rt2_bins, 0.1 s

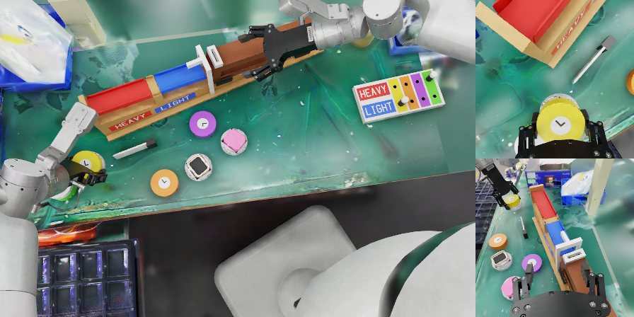R 504 -95 194, 40 81 -42, 90 -45 0, 70. L 517 301 74, 26 -24 -93, -83 -55 -9, 61. Camera 192 124 948, 19 -12 -97, -53 -85 0

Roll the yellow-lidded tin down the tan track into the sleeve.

0 128 128 128 128 128 128 0 129 126 137 122 116 133 74
